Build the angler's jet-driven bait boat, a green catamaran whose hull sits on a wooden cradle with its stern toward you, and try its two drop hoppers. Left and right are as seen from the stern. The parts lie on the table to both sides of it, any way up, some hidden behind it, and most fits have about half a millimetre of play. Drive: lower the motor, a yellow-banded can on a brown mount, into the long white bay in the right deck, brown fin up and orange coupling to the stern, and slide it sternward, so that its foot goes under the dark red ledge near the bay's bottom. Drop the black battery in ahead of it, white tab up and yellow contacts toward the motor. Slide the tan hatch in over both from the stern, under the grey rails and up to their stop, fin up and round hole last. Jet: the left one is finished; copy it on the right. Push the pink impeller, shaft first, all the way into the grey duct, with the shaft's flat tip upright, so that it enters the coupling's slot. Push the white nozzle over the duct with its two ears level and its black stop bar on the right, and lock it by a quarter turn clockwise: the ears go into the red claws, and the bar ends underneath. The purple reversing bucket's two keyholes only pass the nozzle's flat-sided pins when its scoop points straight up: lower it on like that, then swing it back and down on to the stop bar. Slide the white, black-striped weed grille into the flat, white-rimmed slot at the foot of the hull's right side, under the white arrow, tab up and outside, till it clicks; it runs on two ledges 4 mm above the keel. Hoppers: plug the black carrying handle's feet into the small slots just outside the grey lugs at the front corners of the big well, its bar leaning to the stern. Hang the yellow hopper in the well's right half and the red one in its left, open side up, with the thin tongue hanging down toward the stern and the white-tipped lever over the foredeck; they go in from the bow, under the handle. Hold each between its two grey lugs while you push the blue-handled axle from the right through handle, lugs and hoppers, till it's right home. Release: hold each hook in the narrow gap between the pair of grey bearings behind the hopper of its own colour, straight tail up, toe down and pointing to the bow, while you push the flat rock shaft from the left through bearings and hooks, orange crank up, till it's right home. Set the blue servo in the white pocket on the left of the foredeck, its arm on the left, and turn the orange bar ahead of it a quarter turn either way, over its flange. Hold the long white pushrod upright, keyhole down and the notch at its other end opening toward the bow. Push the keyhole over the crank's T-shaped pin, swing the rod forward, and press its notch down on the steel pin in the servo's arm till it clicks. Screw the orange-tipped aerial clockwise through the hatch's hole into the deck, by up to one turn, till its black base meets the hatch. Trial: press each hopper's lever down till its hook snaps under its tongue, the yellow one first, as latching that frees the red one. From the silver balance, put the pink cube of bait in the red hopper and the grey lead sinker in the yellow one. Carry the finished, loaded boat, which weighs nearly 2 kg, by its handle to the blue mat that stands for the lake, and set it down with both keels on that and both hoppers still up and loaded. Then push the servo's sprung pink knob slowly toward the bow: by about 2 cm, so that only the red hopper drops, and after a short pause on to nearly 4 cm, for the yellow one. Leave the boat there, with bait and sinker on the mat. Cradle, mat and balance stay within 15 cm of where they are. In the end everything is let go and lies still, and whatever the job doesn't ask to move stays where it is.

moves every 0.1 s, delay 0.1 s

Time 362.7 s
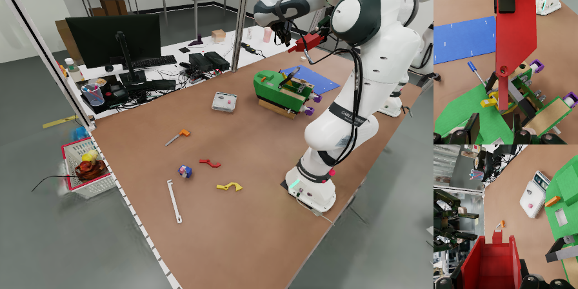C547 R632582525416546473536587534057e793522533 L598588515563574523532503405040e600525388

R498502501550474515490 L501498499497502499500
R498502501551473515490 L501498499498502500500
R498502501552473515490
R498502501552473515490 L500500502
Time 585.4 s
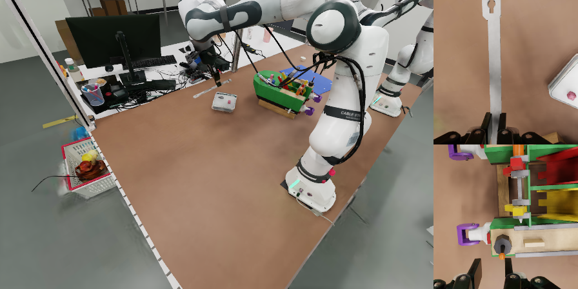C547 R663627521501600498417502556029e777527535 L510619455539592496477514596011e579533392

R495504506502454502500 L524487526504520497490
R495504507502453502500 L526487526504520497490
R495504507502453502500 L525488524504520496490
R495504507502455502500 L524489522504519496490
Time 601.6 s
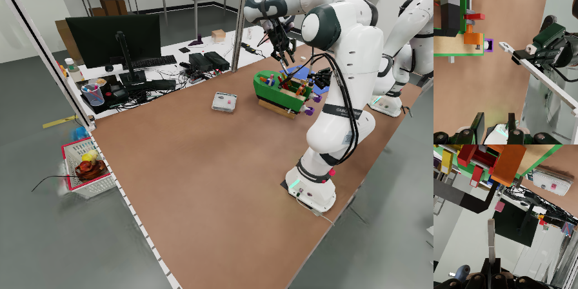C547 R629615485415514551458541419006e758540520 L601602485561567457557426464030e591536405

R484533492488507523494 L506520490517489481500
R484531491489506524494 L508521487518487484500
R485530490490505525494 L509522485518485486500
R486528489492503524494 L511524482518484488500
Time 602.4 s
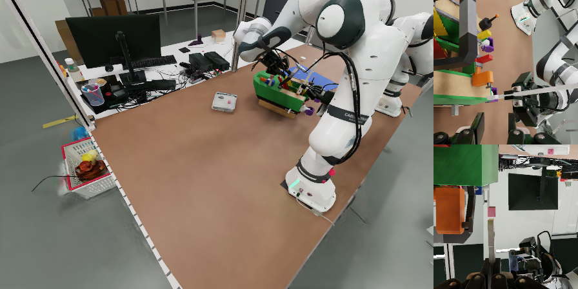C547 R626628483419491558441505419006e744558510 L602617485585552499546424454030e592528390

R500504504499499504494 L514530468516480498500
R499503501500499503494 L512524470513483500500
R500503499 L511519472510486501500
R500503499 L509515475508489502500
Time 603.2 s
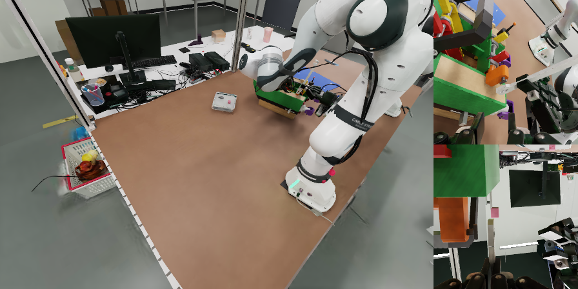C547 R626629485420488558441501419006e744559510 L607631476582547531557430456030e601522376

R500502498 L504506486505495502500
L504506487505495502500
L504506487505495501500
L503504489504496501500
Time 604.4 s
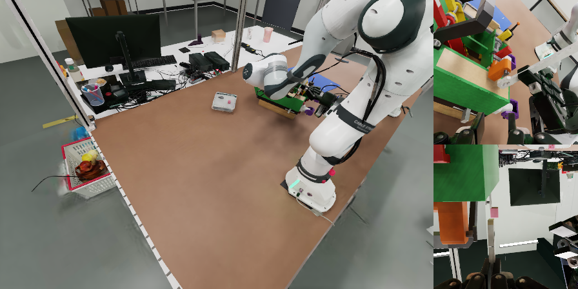C547 R626629485420487558441501419006e744560509 L608634471579546539561434456030e604521371

hold
hold
hold
hold
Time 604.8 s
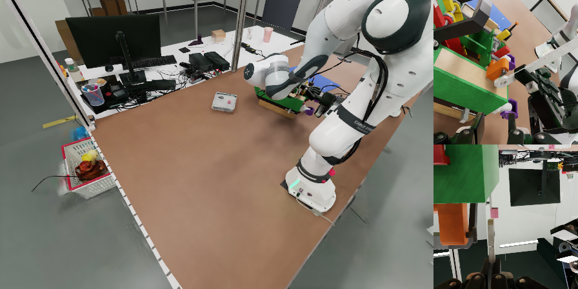C547 R626630485420487558441501419006e743560509 L609634471579547540561434456030e605521369

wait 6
R501499501
R503499503
R504499505
R505498506
R506498508
R507498509
R507498508
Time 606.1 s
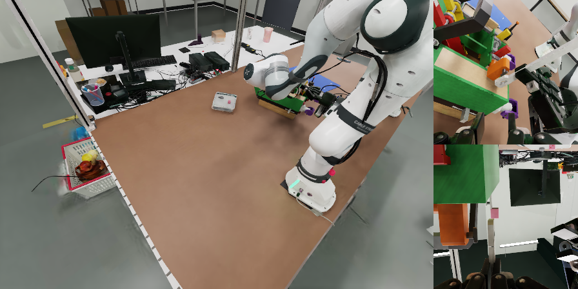C547 R626630485420487558441501419006e743560509 L609634471579547540561434456030e605521370

R507497507
R507497506
R506496506
R506496506
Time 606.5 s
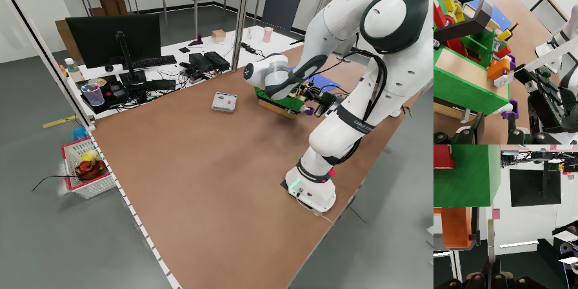C547 R626630486420488558441501419006e743560510 L608634471579547540561434456030e605521370

R506496505
R505496503
R504497502
R502499500
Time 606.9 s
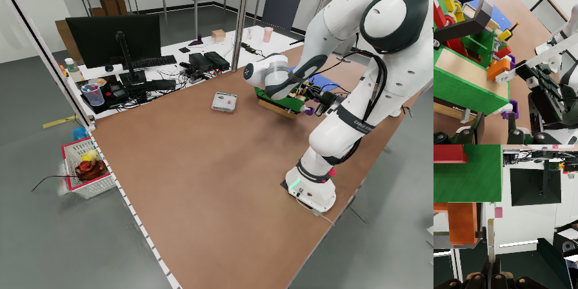C547 R628629487420487558441501419006e744559510 L608634471579547540561434456030e605521370

hold
R500502500
R499502500
R499502500
R499502500
R499502500
R499502500
R499502500
R498502500
R498502500
R498503500
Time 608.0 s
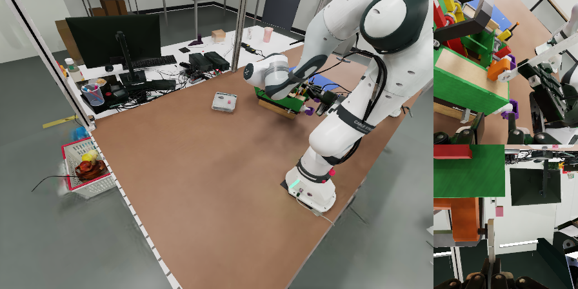C547 R628629487419488558441501419006e745558511 L608634471579547540561434456030e605521370

R497503501
R497504501
R497503501
R497503501
R498503500
R498503500
R498503500
R498502499
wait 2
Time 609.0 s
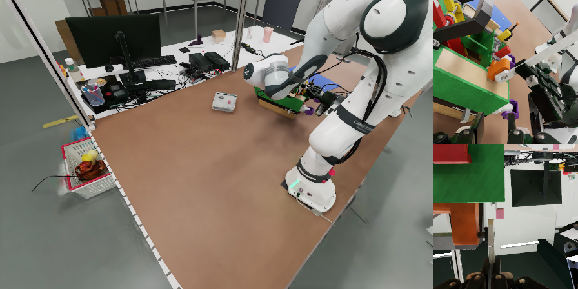C547 R628629487420488558441501419006e744558511 L608634471579547540561434456030e605521370

hold
R500498499
R500497499
R500497499
R500498499
R500498499
R500498499
R501498499
R501498499
R502497500
R502497501
R502497501
R502497501
R502497501
R502497501
R502497501
R502497501
R502497501
R502498501
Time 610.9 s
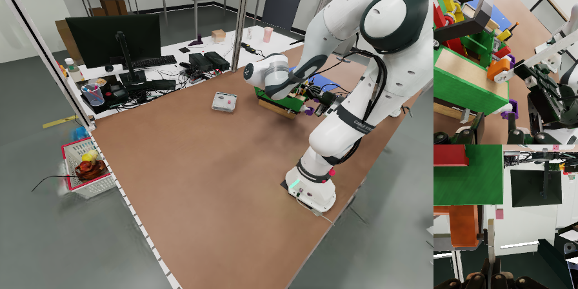C547 R628630487420488558441501419006e744559511 L608634471579546540561434456030e605521370

R502499501
hold
hold
hold
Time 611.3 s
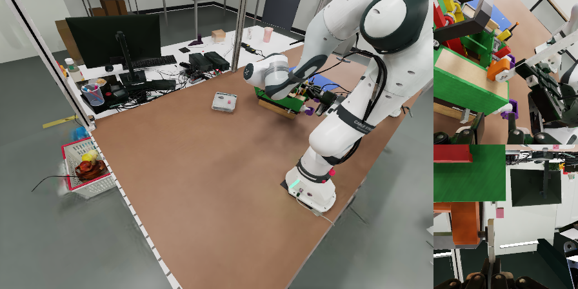C547 R628629487420488558441501419006e744558511 L608634471579546540561434456030e605521370

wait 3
R501500500
R501500501
R502500502
R503500502
R502500502
R502500502
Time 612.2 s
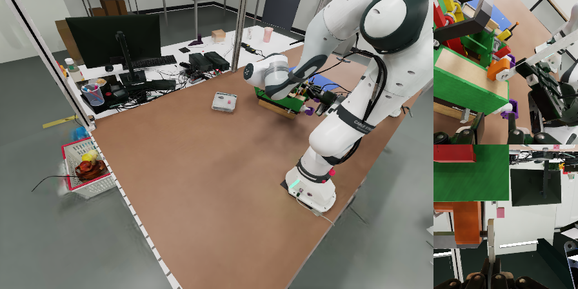C547 R628629488419488558441501419006e745558511 L608634471579547540561434456030e605521370

R501500502
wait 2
R502500502
R502500503
R503500504
R503500504
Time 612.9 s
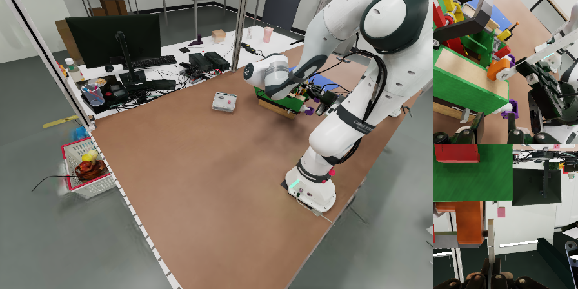C547 R629629488419487558442501419006e745557511 L608634471579547540561434456030e605521370

R503500505
R503500505
R502500504
R502500503
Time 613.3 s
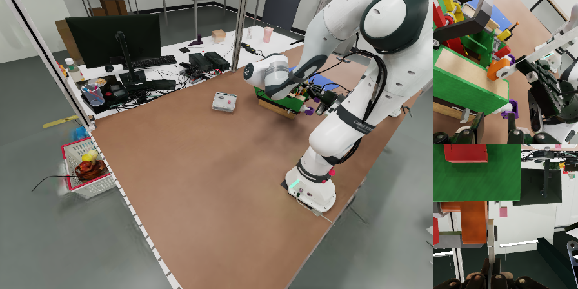C547 R630629489419487558442501419006e745557511 L608634471579547540561434456030e605521370

R501500502
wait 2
R499500502497501496494
R498500503494501493494
R497501504492501489494
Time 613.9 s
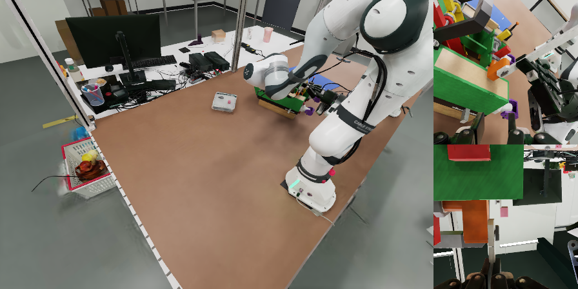C547 R630629489419488558442501419006e746556512 L608634471579547540561434456030e605521370

R496501504491501486494
R495501504489500483494
R495502504488500481494
R495502504487500480494
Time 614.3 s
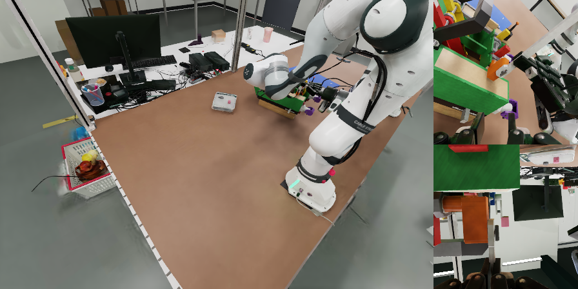C547 R628629491419502559441499419006e748552516 L608634471579547540561434456030e605521370

R495503504487500479494
R497502503491500484494
R498502502495500490494
R499502501498500494494
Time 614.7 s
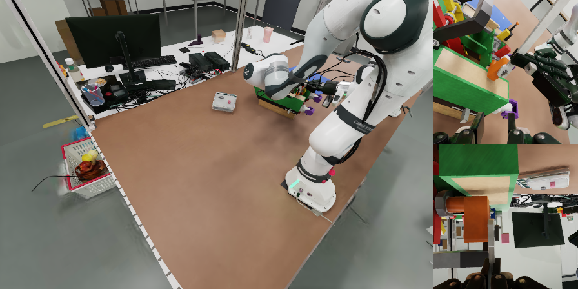C547 R627629492421522557442499419006e751546521 L608634471579547540561434456030e605521370

R500502500499500496494
R500502500500501496494
R500502500500501496494
R499501501499501496494
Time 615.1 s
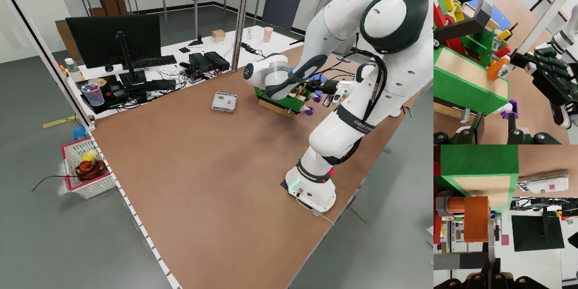C547 R627630492421524557442500419006e751546522 L608634471579547540561434456030e605521370

R499501501
hold
hold
hold
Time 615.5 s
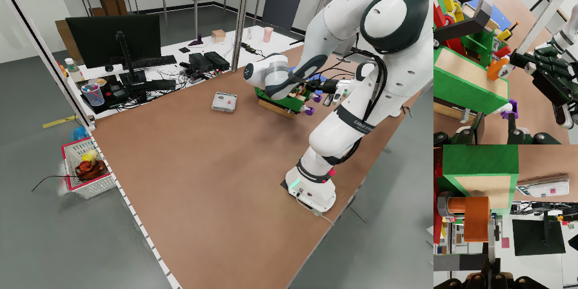C547 R627630492422527557441501419006e751546522 L608634471579547540561434456030e605521370

hold
hold
R498502502496500494494 L494499500492500501470
R496503503492500488494 L488497501484500501470
R494504505488500483494 L483494504478499502473
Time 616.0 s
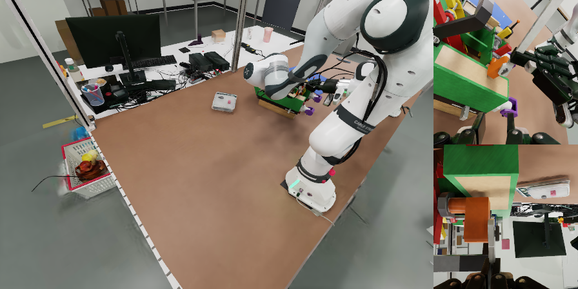C547 R626630492423530557441501419006e751545523 L608634470579548538561432459022e605521370

R493505505486499481494 L480492509476498502483
R493505505485499481494 L480493512475497503493
R494506505485499481494 L481495513475496503500
R494507505485500481494 L482498516475495504500
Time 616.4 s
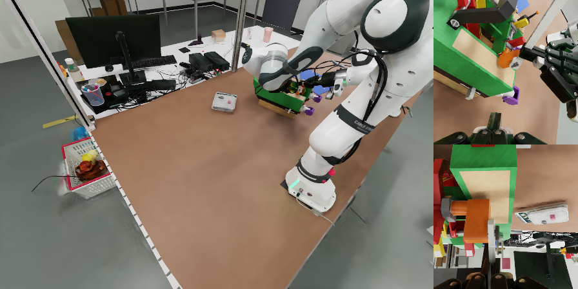C547 R625631493432553550441501419006e753544528 L603632470576559527565427478000e605521370

R494507504486500481494 L482499518475494505500
R494508504486500481494 L484500521476493506500
R493509504486500480494 L485499524477492507500
R492510504486499480494 L487499527478491508500
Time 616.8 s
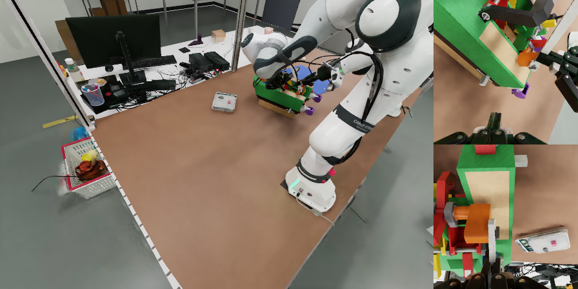C547 R624633494444573540441500419006e752544534 L598630472570570516570429502000e604521373

R492510504486499480494 L489498529479490509500
R492511503486499480494 L491498532480489510500
R492511504486500479494 L492499534481488511500
R492512504487500479494 L494499537483487512500
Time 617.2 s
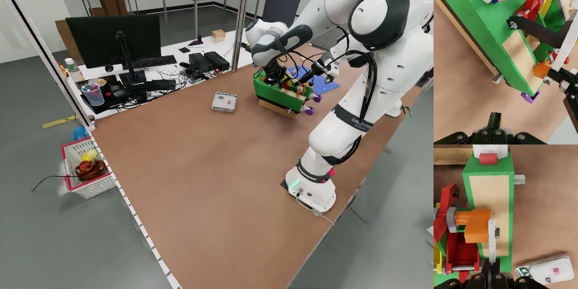C547 R623634495458586529442499418006e749547538 L594628477562578508575438523000e603522376

R492512504487500479494 L495499540485485513500
R493511503488500481494 L496499544487484514500
R493511503489500482494 L498499546488483514500
R494509503492501487494 L501498549490482515500
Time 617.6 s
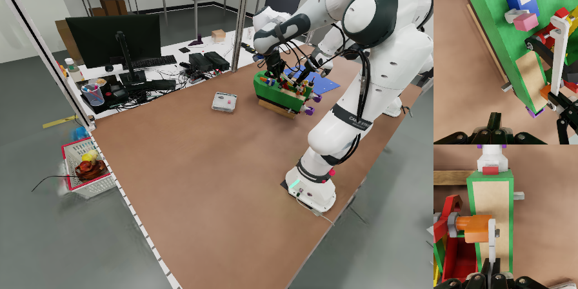C547 R622637496478597514443499418006e743555541 L593626485548588502577457548000e602523380

R494507502496501492494 L503497551491482515500
R496506502499501496494 L505497551494482514500
R497504501 L506498549496484512500
R498504501 L506500543497486509500
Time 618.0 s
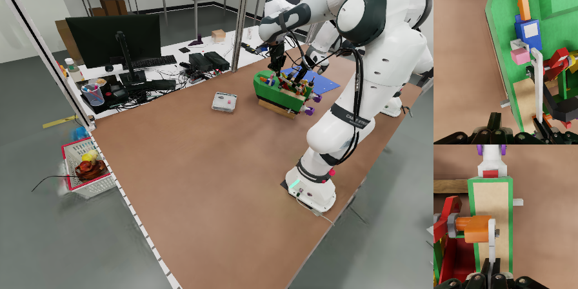C547 R621638496485599508442498418006e740560541 L594622495533594500571475566000e602524385

R498504501 L505501538498489507500
R497504501 L505502534499491506500
R497504502 L504503531500493504500
R497503502 L505504528501495503500
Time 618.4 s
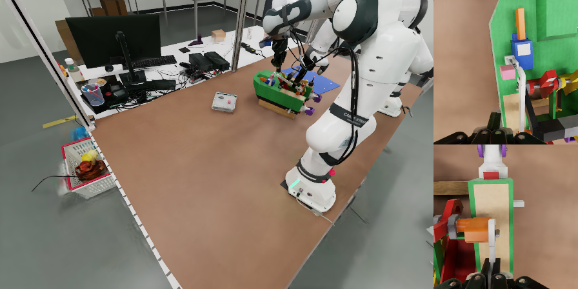C547 R621638496487599509442500419006e739561541 L595620502525597501564483575000e602525388

R497502502 L505505525501496503500
R498502501 L505505524501496503500
R499502501 L505505524501497503500
R499502501 L505505524501497503500
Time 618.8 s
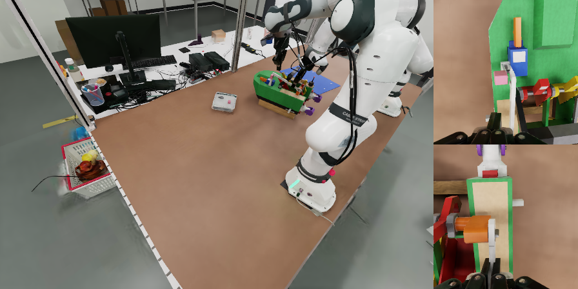C547 R621638496487599509442500419006e739562541 L596619506521598502560486579000e603526390

R500502501 L504506521
R500502500 L504507518
R500502500 L503508516
R500502500 L502508515
